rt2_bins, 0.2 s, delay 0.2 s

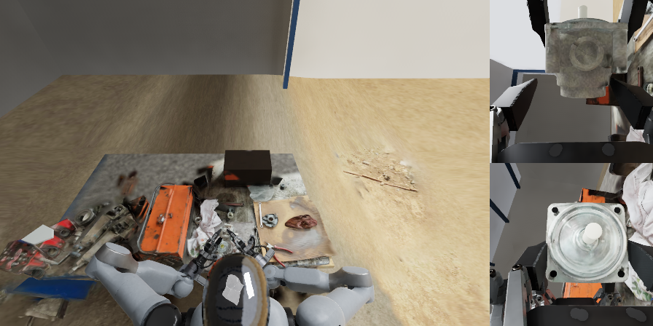R 435 72 192, 70 71 2, 11 -8 -99, 75. L 433 108 202, 81 -57 15, 14 -6 -99, 82. Camera -95 -19 1244, 71 1 -71, 1 -100 0

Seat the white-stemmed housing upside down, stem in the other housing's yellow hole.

0 128 128 127 128 128 128 166 129 128 128 128 128 128 45
